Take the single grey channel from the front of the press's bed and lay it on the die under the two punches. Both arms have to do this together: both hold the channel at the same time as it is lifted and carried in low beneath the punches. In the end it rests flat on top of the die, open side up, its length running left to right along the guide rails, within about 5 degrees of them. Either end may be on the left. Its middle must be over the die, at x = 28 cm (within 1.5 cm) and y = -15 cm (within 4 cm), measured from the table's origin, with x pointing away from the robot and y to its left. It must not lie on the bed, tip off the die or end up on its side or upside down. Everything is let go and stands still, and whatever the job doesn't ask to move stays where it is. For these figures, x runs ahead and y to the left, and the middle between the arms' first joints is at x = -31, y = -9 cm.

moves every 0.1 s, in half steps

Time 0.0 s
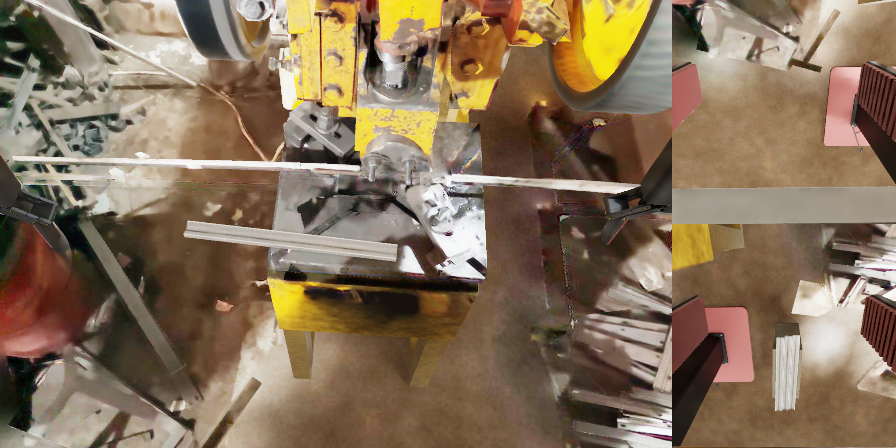C560 R610699355499600497600500492086e632666309 L383696353499600498600501493087e354667317

L507502508500494496500e504502500
L526508524497474486500e514508501
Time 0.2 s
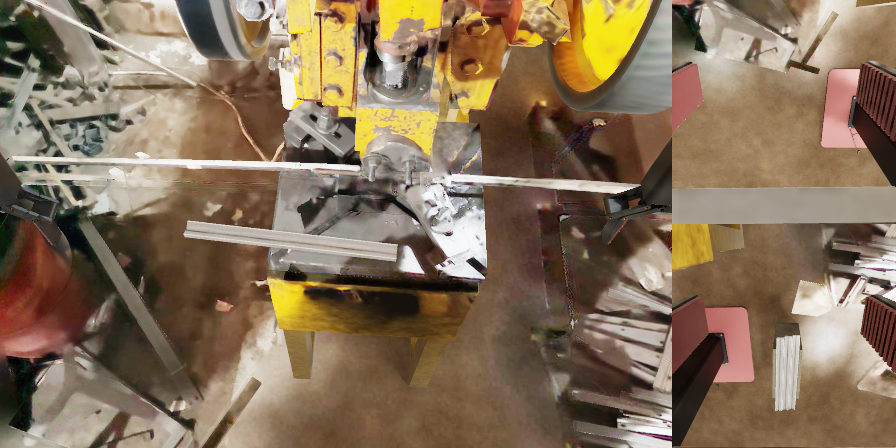C560 R610699355499600497600500492086e632666309 L384696355501600498600499498087e354667317

L549516547494450472500e528516502
L569522568489430461500e542524501
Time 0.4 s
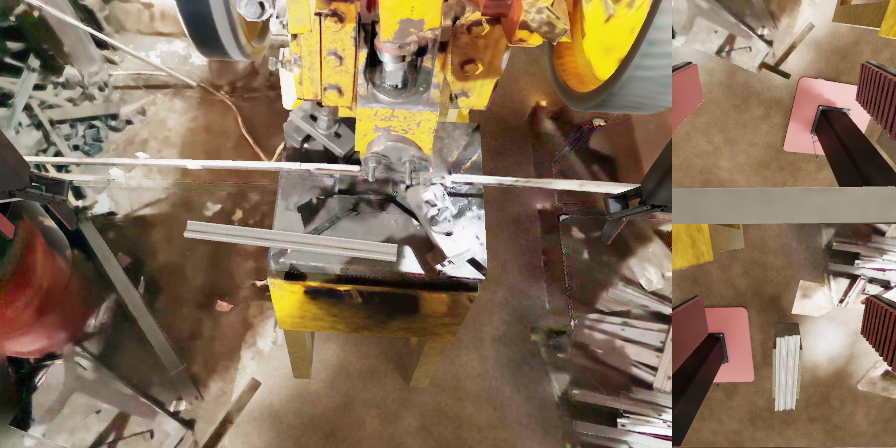C560 R610699355499600497600500492086e632666309 L388697359509600498599491513087e356668317

L580530583481416453500e554526502
L586540589473410450500e564528502
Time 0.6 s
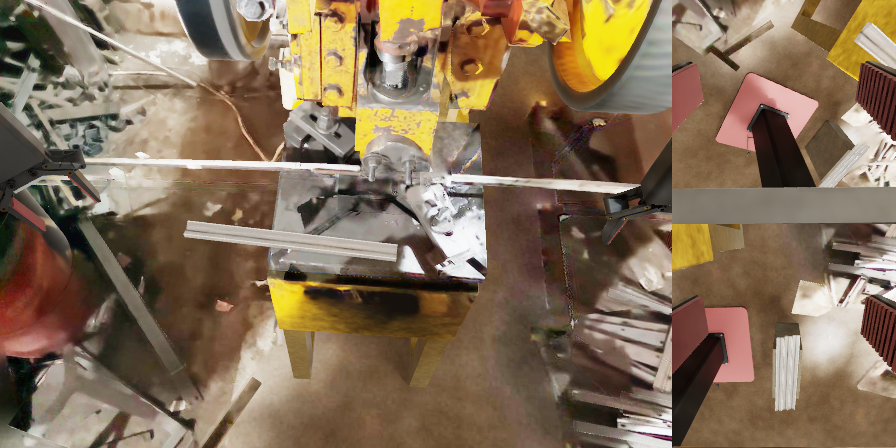C560 R610699355499600497600500492086e632666309 L398701370531595498582475551087e363672317

L588550584465410450500e568528500
L587558574457416453500e570524499
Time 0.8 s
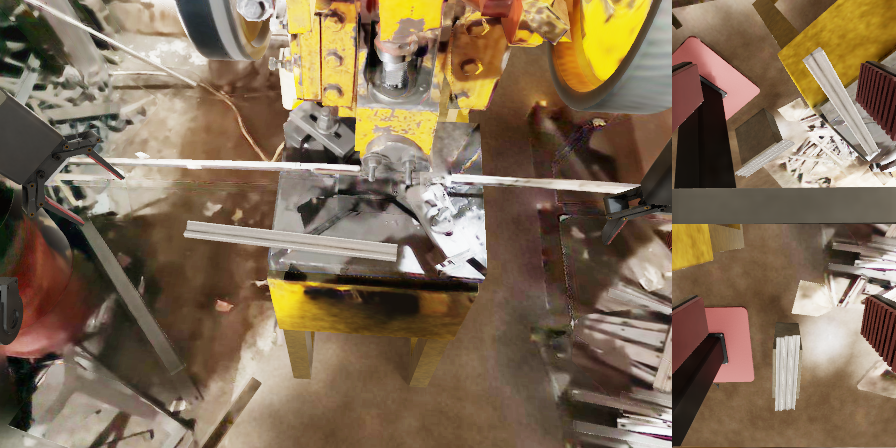C560 R610699355499600497600500492086e632666309 L404705377544590499562471573087e368674317

L586562561453428457500e566520500
L581560543456442465500e558514498
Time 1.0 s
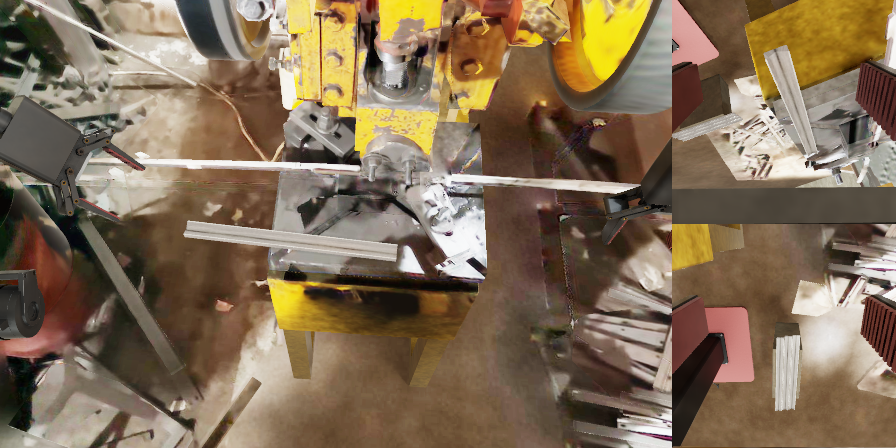C560 R610699355499600497600500492086e632666309 L413712384558581499535477591087e375676317

L566550526464456474500e546512497
L543532511477476483500e530508498
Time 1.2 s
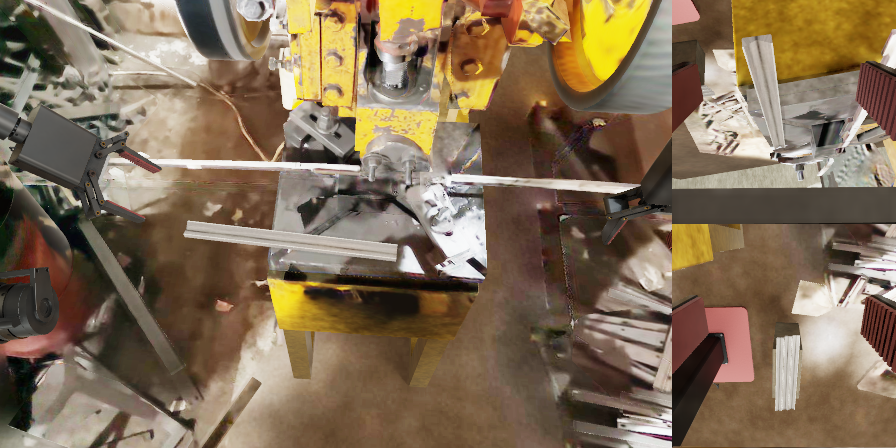C560 R610699355499600497600500492086e632666309 L421718387567574498515489598087e381677317

L518512503491492493500e512502501
L504500500
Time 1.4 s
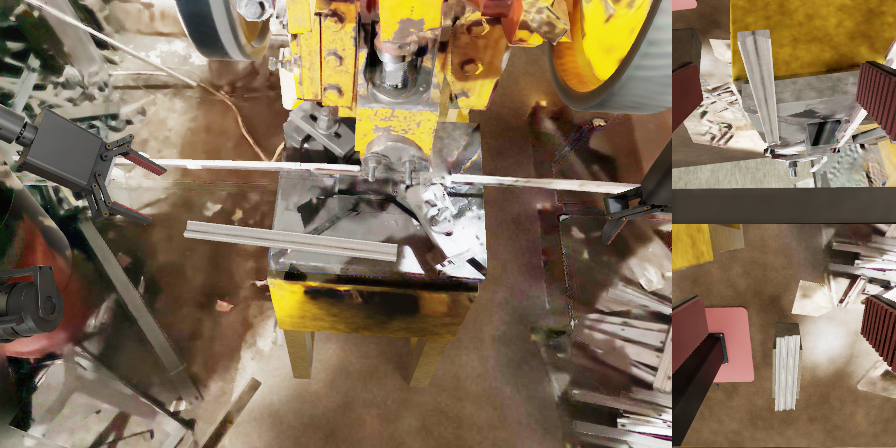C560 R610699355499600497600500492086e632666309 L422719387568573498513491599087e382678317

hold
hold
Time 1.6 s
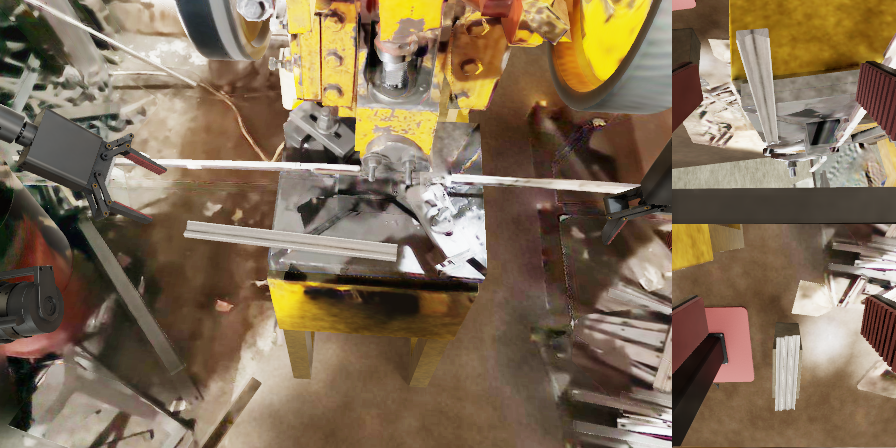C560 R610699355499600497600500492086e632666309 L422719388568573498513490599087e382678317

hold
R496502500500498502500e500502498
R486512503500490504500e498506494
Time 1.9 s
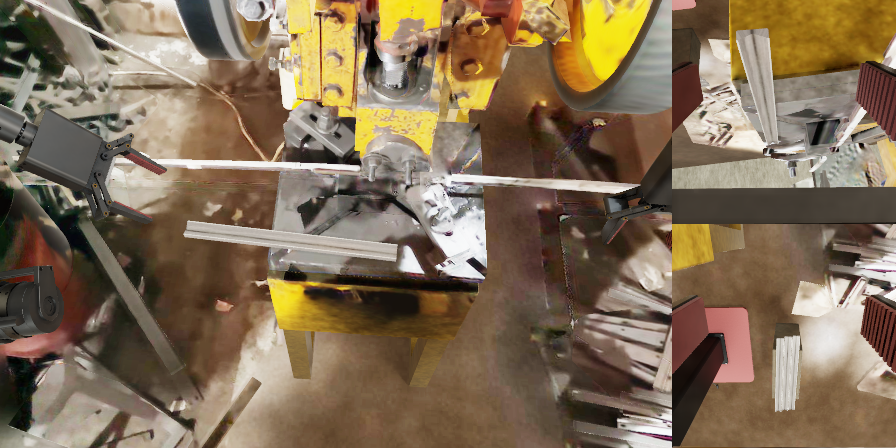C560 R609699356499600498600501493086e632666308 L422719388568573498513490599087e382678317

R470522506503478510500e495512488
R454532505503468514500e495518480
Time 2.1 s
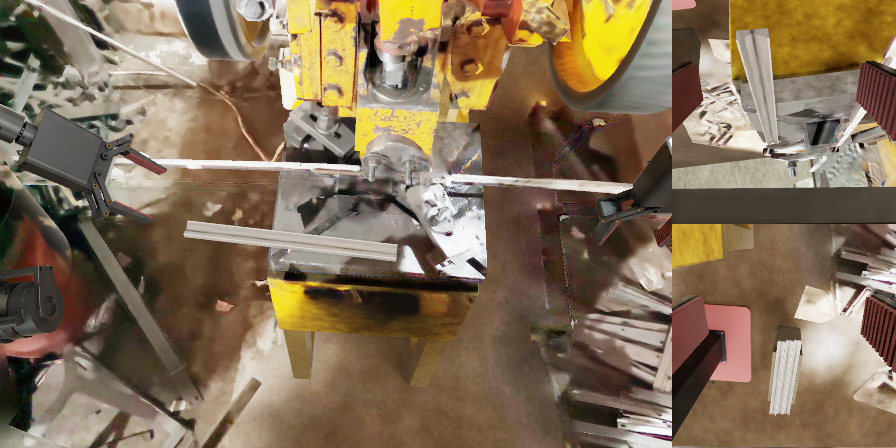C560 R607701357496600498600504500086e631667308 L422719388568573498513490599087e382678317

R440542504503460520500e492524476
R426548503506454524500e490528471
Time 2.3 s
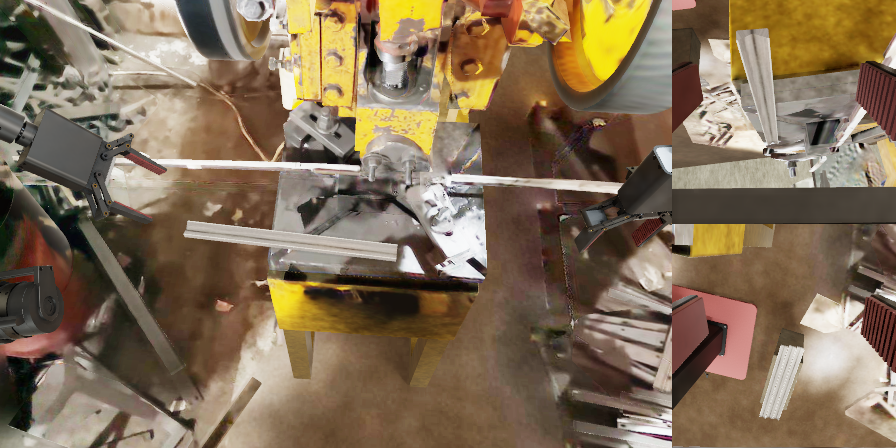C560 R599706358488599499597512520086e630670305 L422719388568573498513490599087e382678317

R412550502508450530500e490532465
R398548497510448533500e487532461
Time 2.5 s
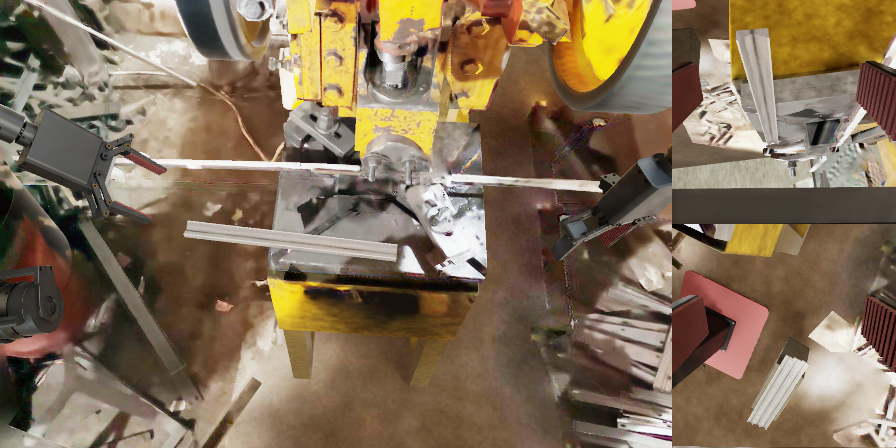C560 R589711358477597499590521539086e629673301 L422719388568573498513490599087e382678317

R389544493514448537500e487534455
R383536490519448539500e487534451
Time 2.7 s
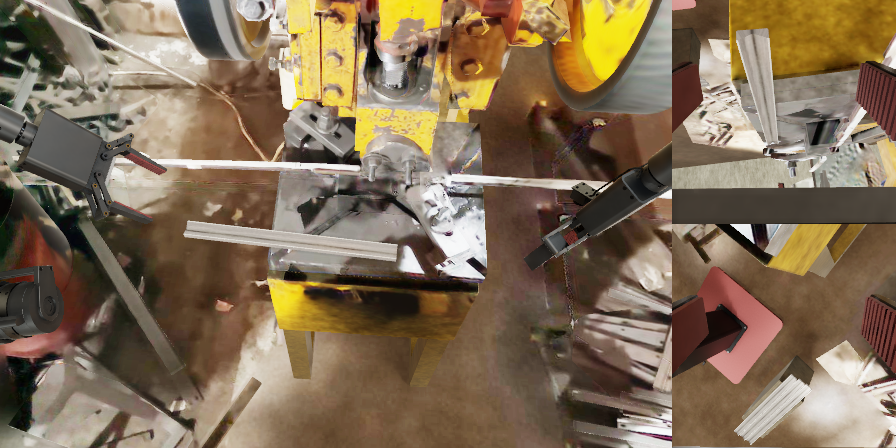C560 R581714358468595500580527554086e628675298 L422719388568573498513490599087e382678317

R379528486521452541500e485534449
R379518486523458543500e485532447
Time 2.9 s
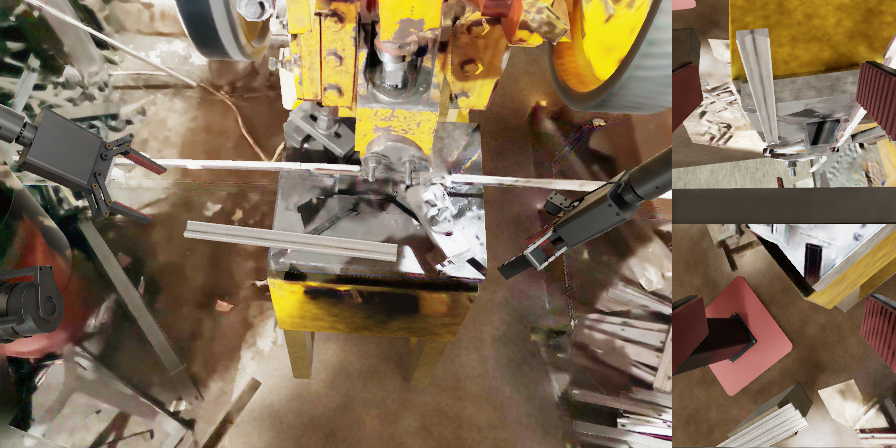C560 R565717357451587500559533573086e626679292 L422719388568573498513490599087e382678317

R385508487525464544500e485530447
R393498491527468542500e485528447
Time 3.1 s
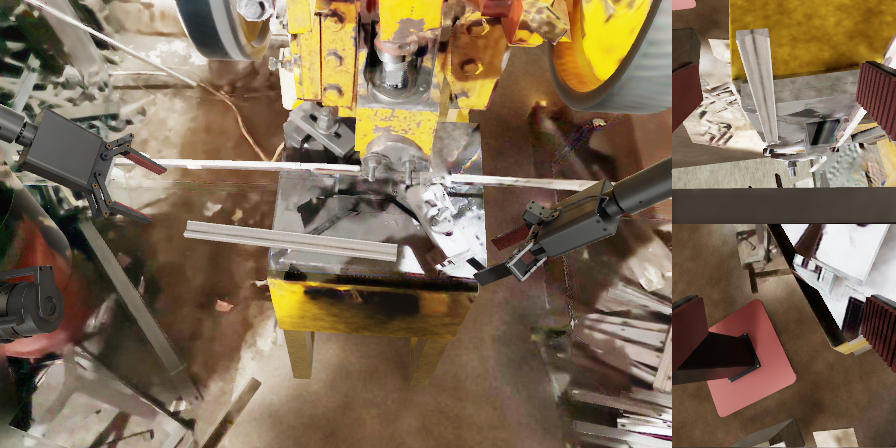C560 R556718356441581501547534582086e625682287 L422719388568573498513490599087e382678317

R403490494529476540500e485524449
R414482498529482538500e485522449
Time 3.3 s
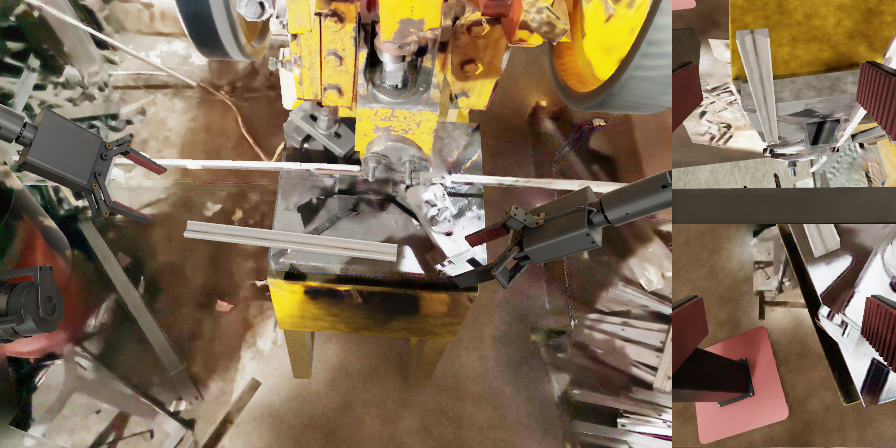C560 R546716356430571503533530590086e624684283 L422719388568573498513490599087e382678317

R428480501526488534500e485518453
R442480504524492530500e487514459
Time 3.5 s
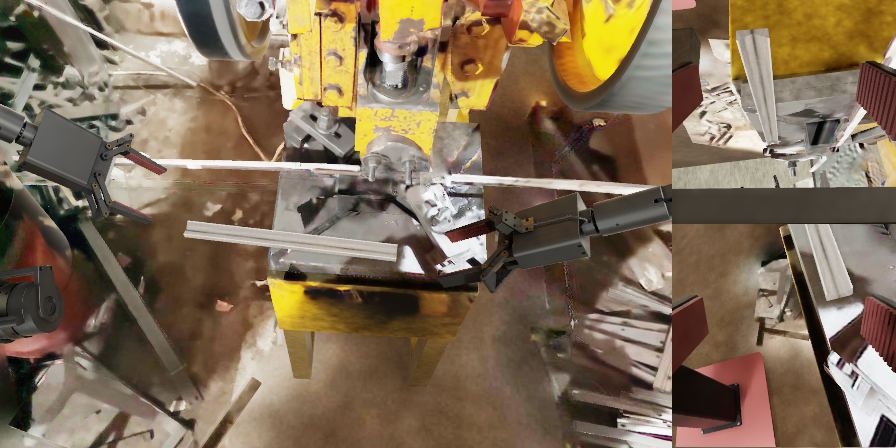C560 R537713357420559506523522595086e622686277 L422719388568573498513490599087e382678317

R454480507520496525500e488512465
R466484506515500519500e490510471
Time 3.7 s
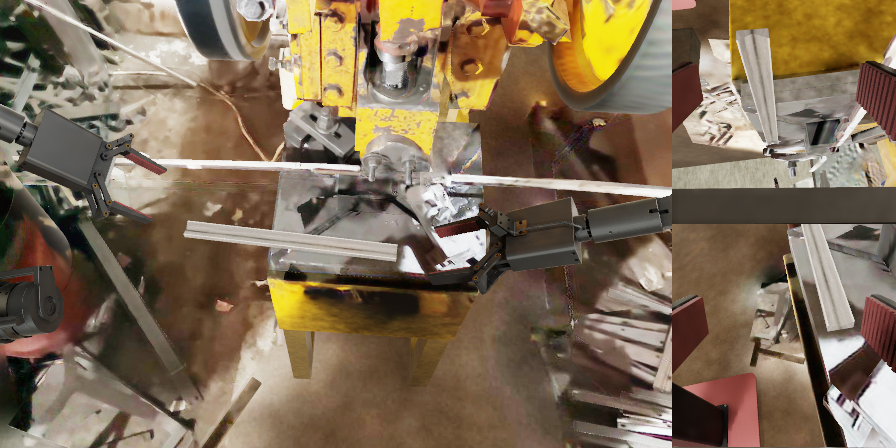C560 R532711358415552509520516597086e621687274 L422719388568573498513490599087e382678317

R476486506513500515500e492506476
R488494503507500508500e497504486
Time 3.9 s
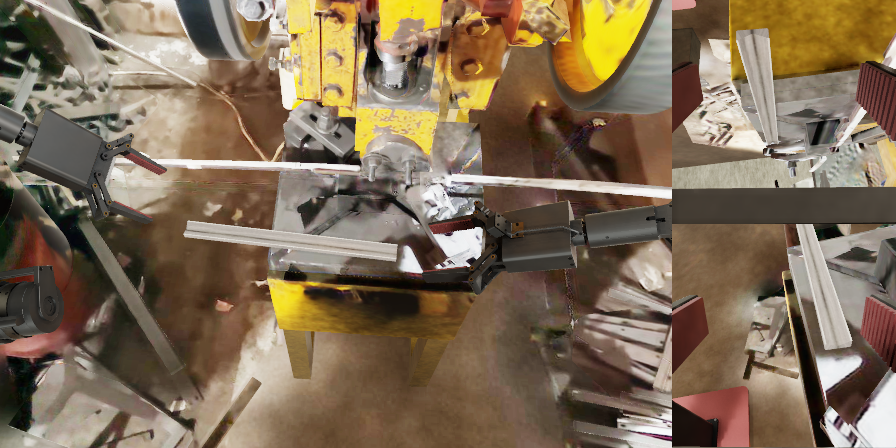C560 R530710358413548511520513597086e620688272 L422719388568573498513490599087e382678317

R496498500e498502496
hold
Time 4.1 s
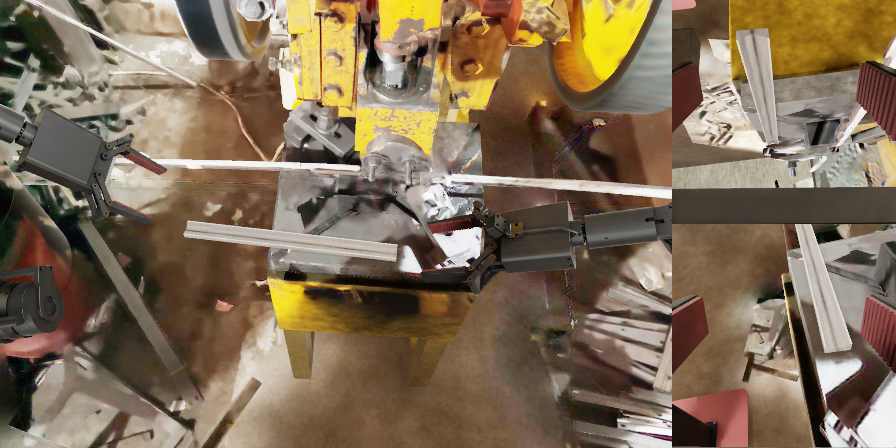C560 R530710358413547511520513597086e620688271 L422719388568573498513490599087e382678317

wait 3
R492508507505500490470 L508506497498500498470
R487516513513500479470 L516510493496500498470
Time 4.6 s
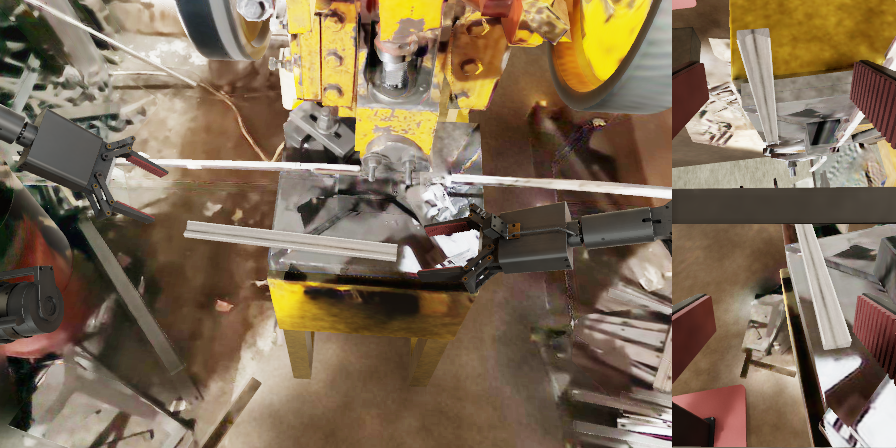C560 R530711358414549512520512597080e620688271 L422719387568573498512491599081e382678317

R487512511513500481477 L514508493498500500475
R487512511513500481500 L516510493498500500494
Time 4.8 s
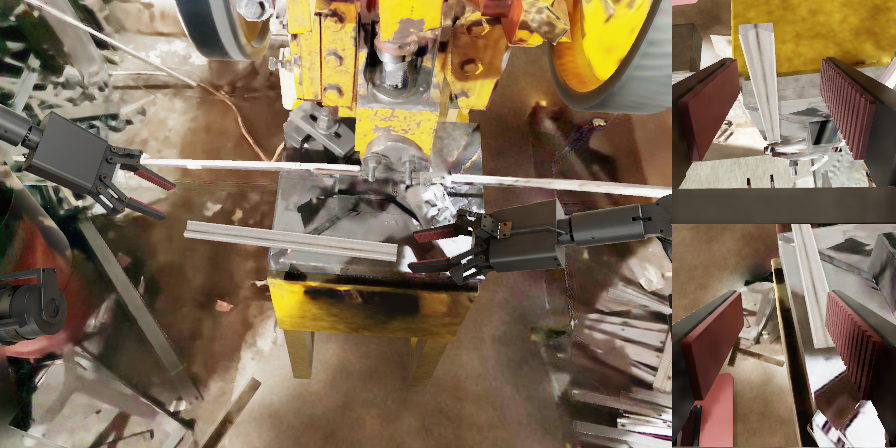C560 R528713360419556515521504598052e620688272 L424720386569572497512492599051e383678316

R485518513515498479505 L518512493496500498506
R487512511513498483500 L516510493
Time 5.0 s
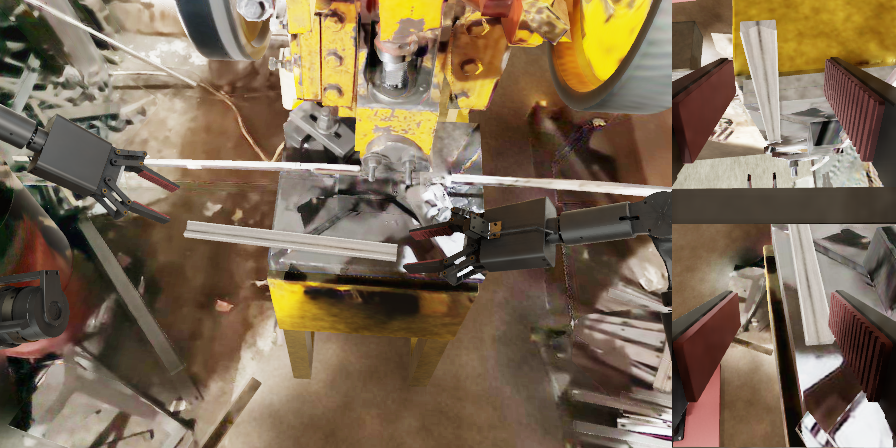C560 R527715361422560517521499598054e620688273 L426721386569572497512493599054e384679316

R487512513513500481500 L514510493
R485516515515500479500 L518510493498500498500
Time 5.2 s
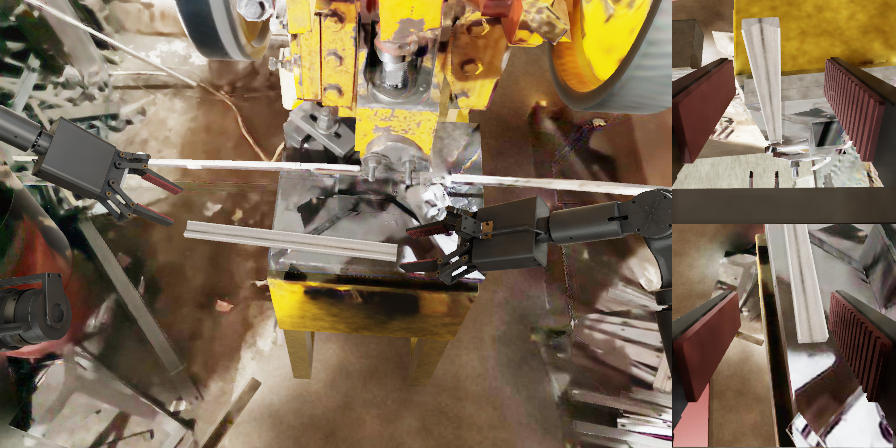C560 R526717362427565521521492598054e619688274 L428722385570572496512494599054e385679315

R487512511513498483500 L516510493
R487512511511498483500 L514510493498500500500
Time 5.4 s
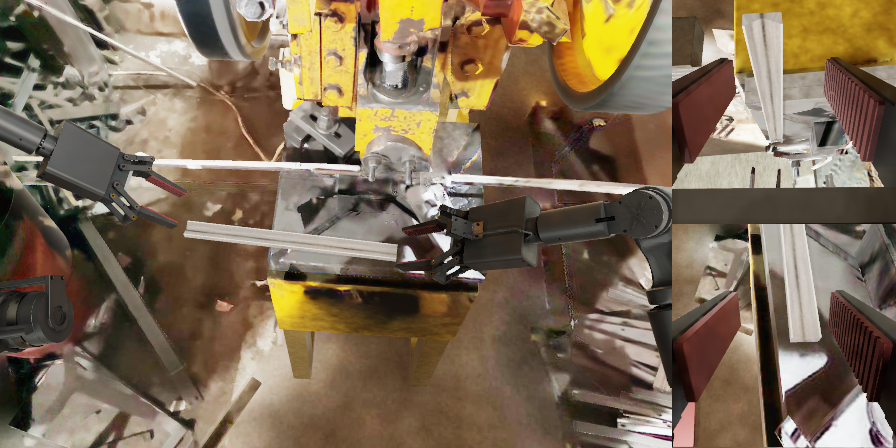C560 R525718364431569523519487597054e618687276 L429723384570571495512494599054e385679315

R485516513513500479500 L518512493496502500500
R487512511511500483500 L516510493
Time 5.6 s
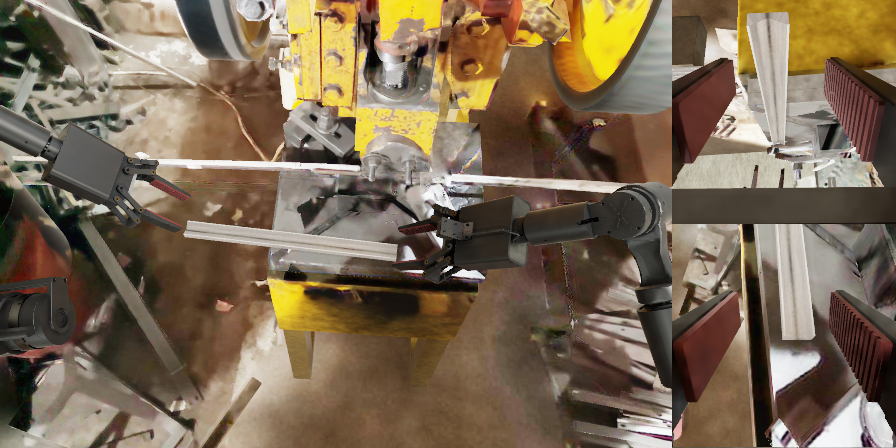C560 R524720365436572525519483597054e617687277 L430724384570571494512496599054e386680314

R487510509511498485500 L514510493
R487514513511498483500 L516512493498500498500
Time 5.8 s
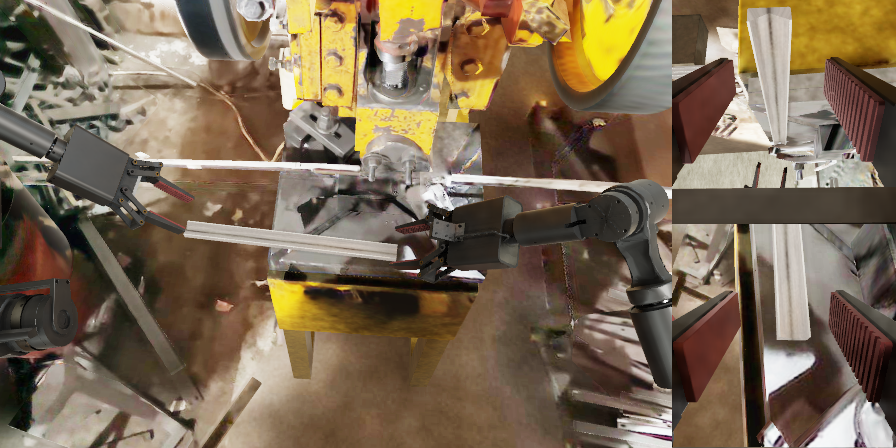C560 R522721366440575528517477596054e616687278 L432725383570571493513496599054e387680314

R487512511511498485500 L514512495
R487512509509500487500 L512512495
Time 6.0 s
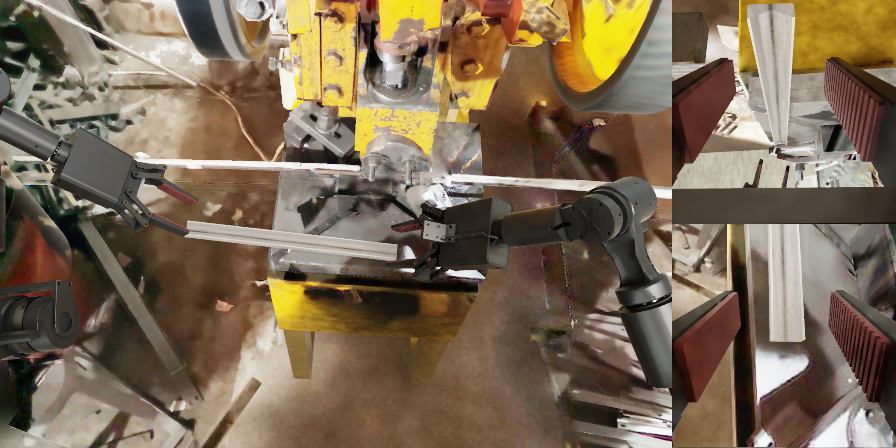C560 R521723367444577531515473595054e614687280 L434726382570571493513497599054e387680314

R489512509509500487500e497494514 L512512495498500500500
R489510509509500487500e499494516 L512510495
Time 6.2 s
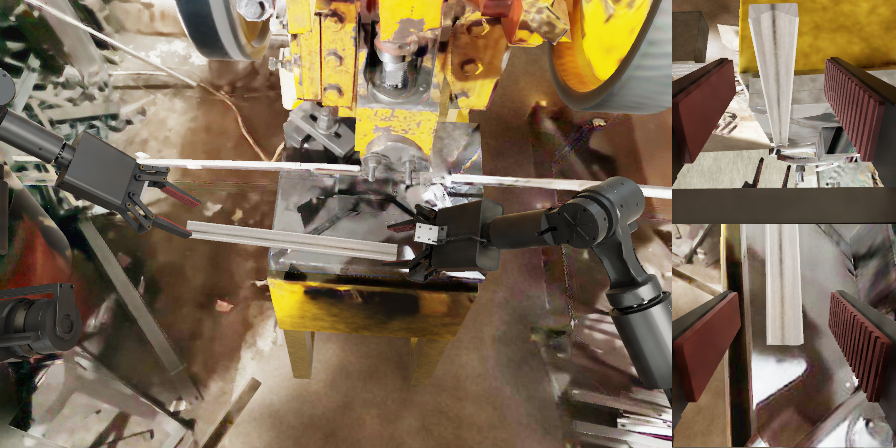C560 R520724368448578534514469594054e614686281 L435727382570571493513498599054e388681313

R493510509507498490500 L510508495
R492510507505498492500 L510508495498500498500
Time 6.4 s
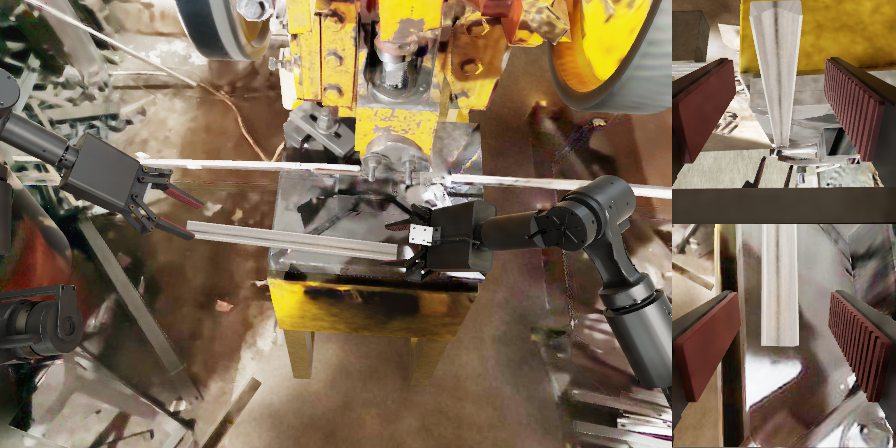C560 R519725369450579535513466593054e613686282 L436728381571570492513498599054e389681313

R492510507505500492500 L510510495
R492508505504500494500 L508510497
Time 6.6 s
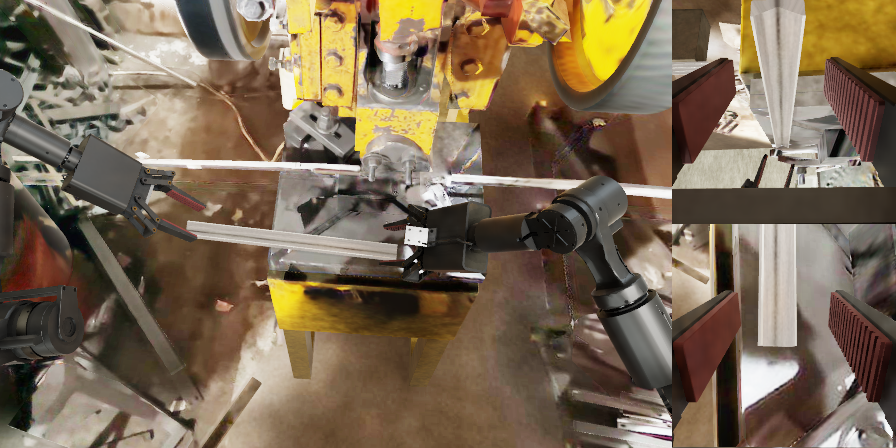C560 R519726370453580537512464593054e612686282 L437729381571570492513499599054e389681312

R494506502504500494500 L506508498
R496506504504500494500 L506506498
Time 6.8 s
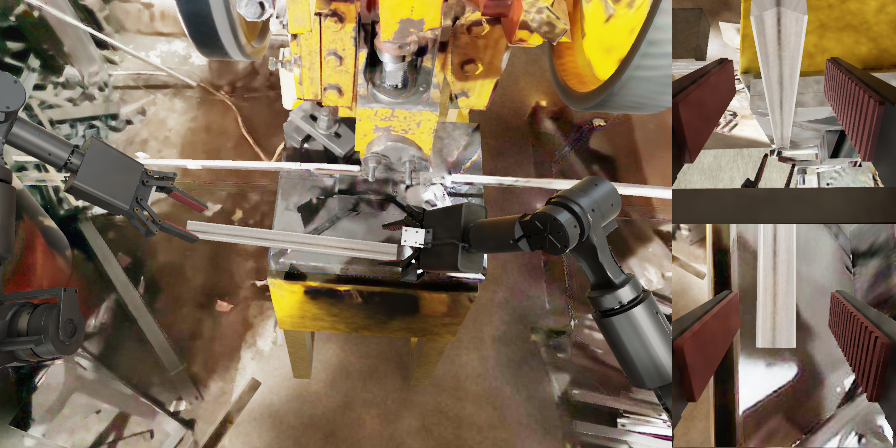C560 R518727370455581538511463592054e611686283 L437730381571570492513499599054e389681312

R494508504504500496500e503494510 L506506498
R494506504504500496500e507494512 L504504500
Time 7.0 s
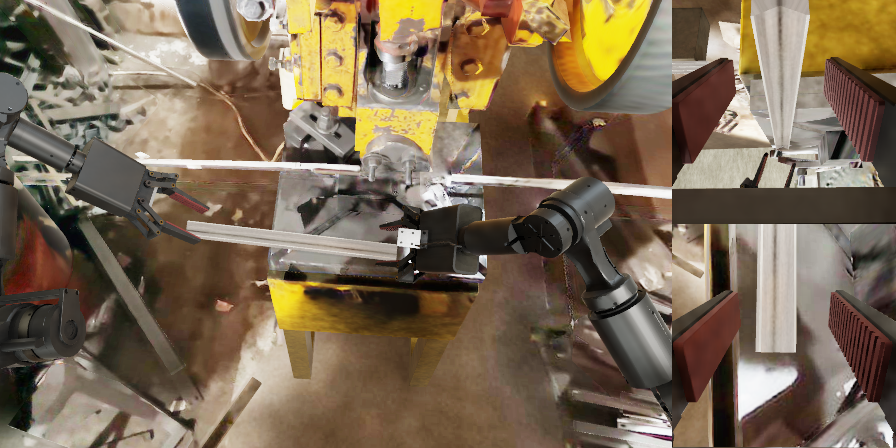C560 R518727370456581539511462592054e611686284 L438730381571570492513499599054e389681312

R498506502 L504504498
R498504502 L504506498
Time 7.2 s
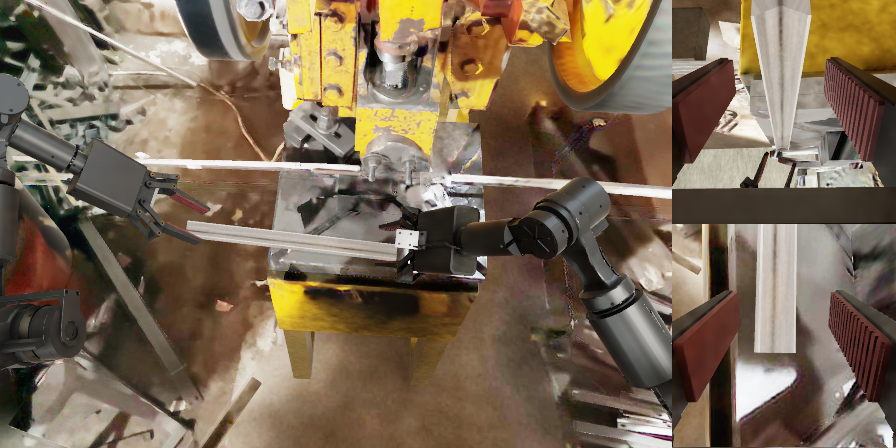C560 R517728370456581539510461592054e612685284 L438731381571570492513499599054e390682311

R498504502502500498500 L504506500
R498504502 L502506500
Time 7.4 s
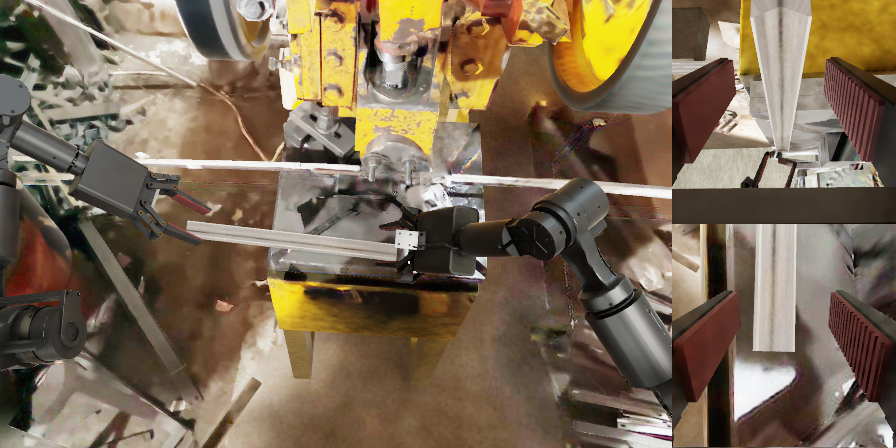C560 R518729371457581540510460591054e611685284 L438731381571570492512499599054e390682311

R498504502 L502504500498500500500e488500499
R498504502500500498500 L502504500e488500499
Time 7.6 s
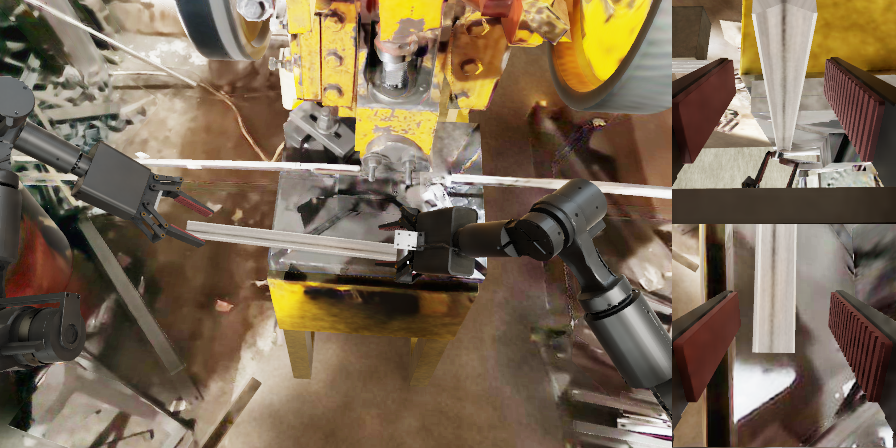C560 R517729371457581540510460591054e611685284 L439732380571570491513500599054e389682311

R498504502e507494512 L502506498
R496504502502500498500e509494511 L502506500
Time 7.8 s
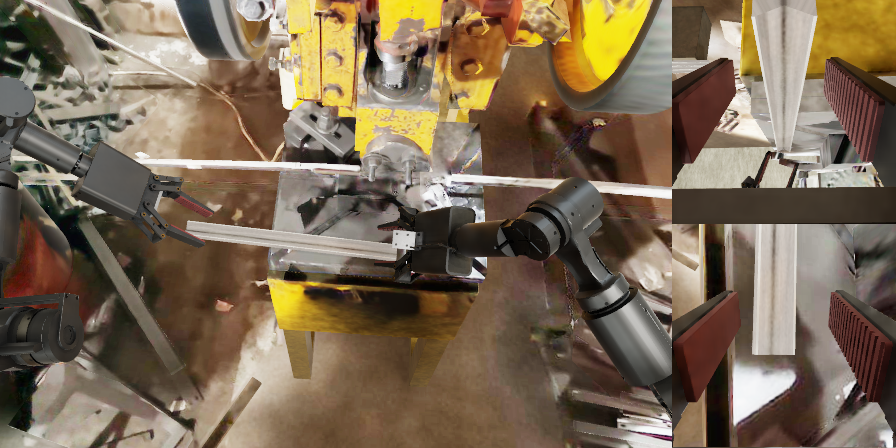C560 R517729371458582540509460591054e611685285 L439732380571570491513500599054e389682311

R500504502 L504504500
R498504502 L502504500
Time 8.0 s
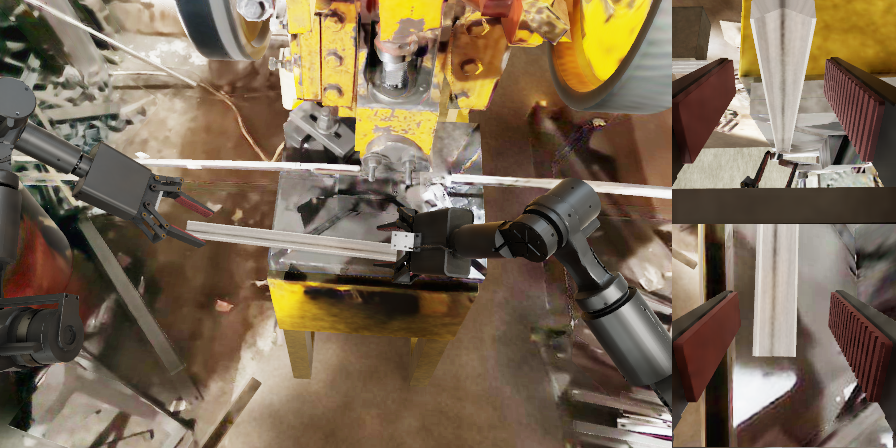C560 R517730371458582540509460591055e612684286 L439732380571570491513500599054e389682311

R498504502502500498500 L502504500
R498504502 L502504500
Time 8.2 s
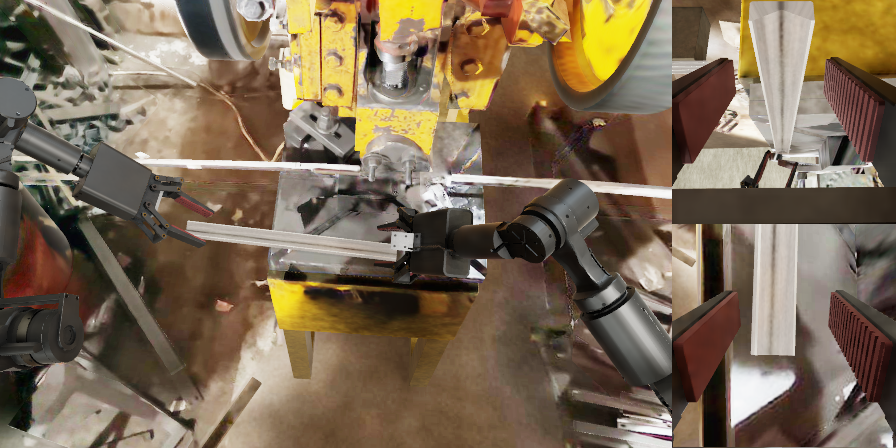C560 R517730372459582541509459591055e612684286 L439733380571570491512500599054e389682311

R498504502 L502504498
L502504498
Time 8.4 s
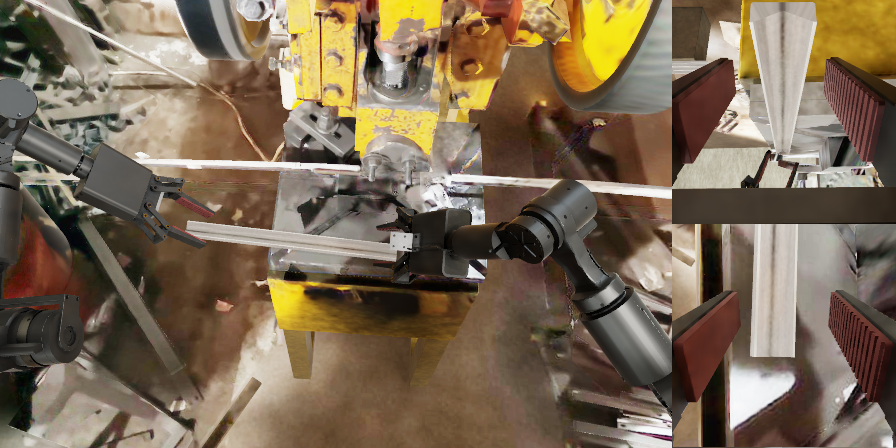C560 R517731372459582541509459591055e612684286 L440733380571570491512500599054e389682311

Re507494510
Re507494510
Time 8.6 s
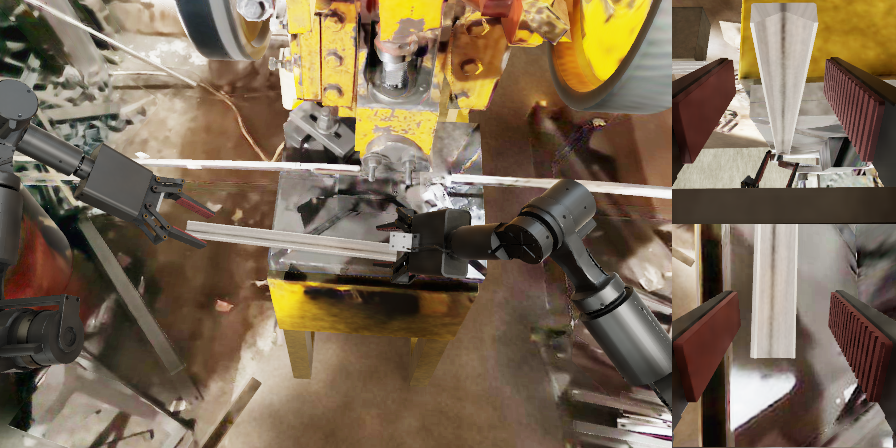C560 R517731372459582541509459591055e612684286 L440733380571570491512500599054e389682311

hold
hold
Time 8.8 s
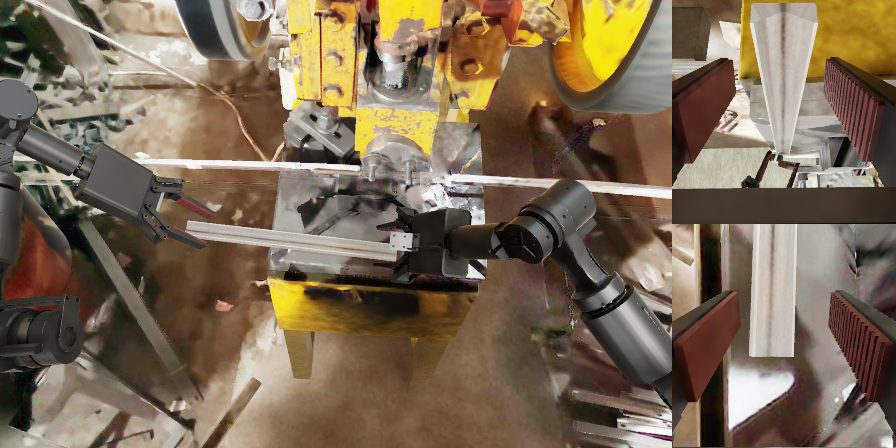C560 R517731372460582541508458591055e612684287 L440733380571570491512500599054e389682311

hold
L500500500500500500460
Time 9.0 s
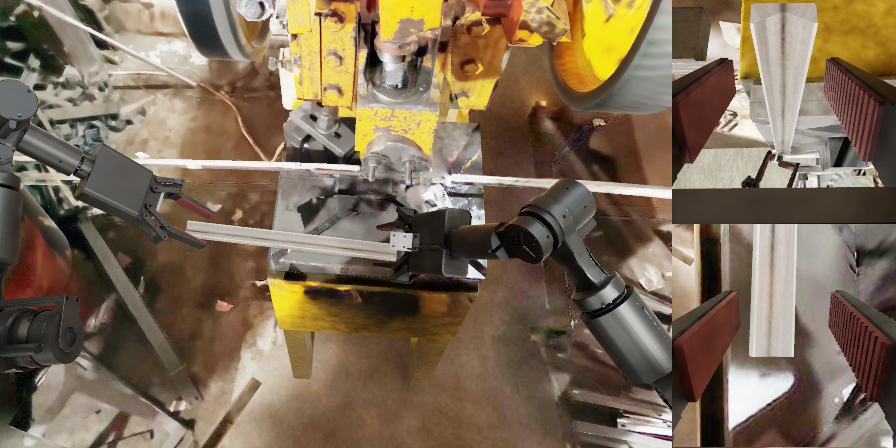C560 R517731372460582541509458591055e612684287 L440733380571570491512500599050e389682311

L500500500500500498460
L500500500500500498460
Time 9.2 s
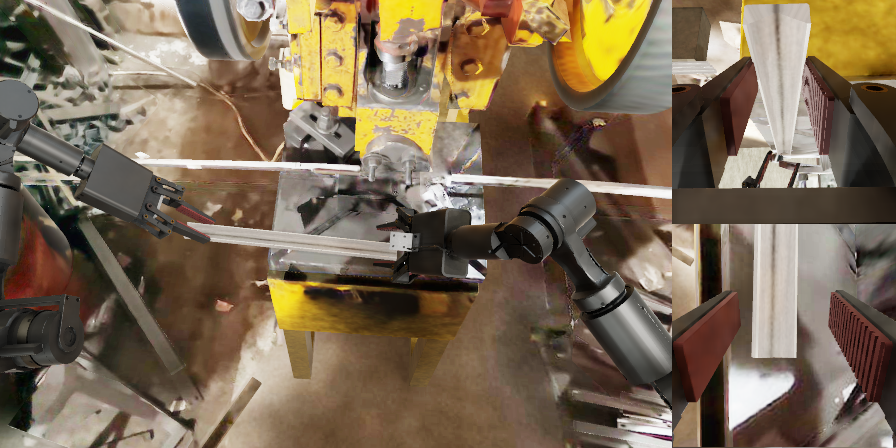C560 R517731372460582541509458591055e613684287 L440734380571570491513500599028e389682311

L500500500500500500473
L500500500500500500473
